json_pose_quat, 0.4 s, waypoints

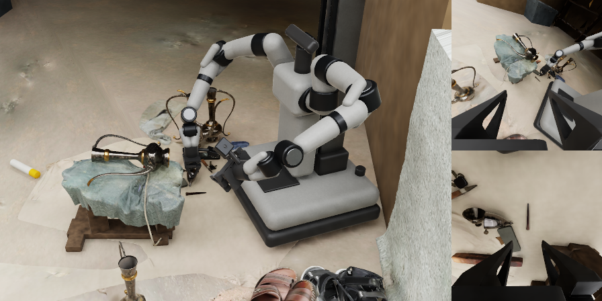R 349 -209 123, 0 -1 -100, 16 99 -1, 55. L 392 297 500, 35 -83 -43, -80 -50 33, 77. Camera 781 1444 1393, -27 -78 -56, -94 33 0
{"right": {"position": [0.349, -0.209, 0.123], "rotation": [0.000, -0.082, -0.997, 0.004], "gripper": 0.055}, "left": {"position": [0.392, 0.297, 0.500], "rotation": [0.372, 0.779, -0.331, 0.382], "gripper": 0.077}}

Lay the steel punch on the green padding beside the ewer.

{"right": {"position": [0.344, -0.206, 0.085], "rotation": [-0.001, -0.084, -0.996, -0.001]}, "left": {"rotation": [0.371, 0.779, -0.332, 0.382], "gripper": 0.078}}
